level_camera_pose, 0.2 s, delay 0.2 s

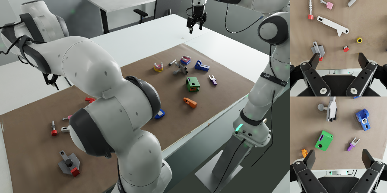R 333 519 1130, 9 99 -7, 82 -3 57, 87. L -347 535 609, 8 99 -7, 82 -2 57, 87. Camera 868, 0 70 71, 100 0 0
R583630532509599493582497557087 L413634402508599493582498557087

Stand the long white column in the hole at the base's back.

L419631408503600504575496566087
